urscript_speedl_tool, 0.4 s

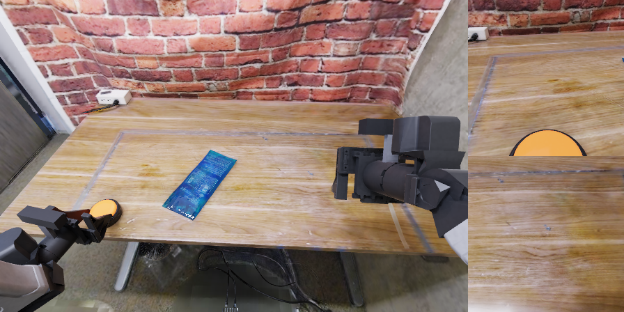R 260 404 277, 4 69 72, 100 1 -6, 74. L -395 578 312, 20 17 97, 98 1 -20, 67. Camera 616, 0 73 69, 100 0 0

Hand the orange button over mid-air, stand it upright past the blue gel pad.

speedl(in_tool([0.000, 0.000, 0.000, 0.00, 0.00, 0.00]), a=5) # right
rq_move(0) # right
speedl(in_tool([0.001, 0.000, 0.000, -0.01, 0.00, 0.00]), a=5) # left
rq_move(166) # left
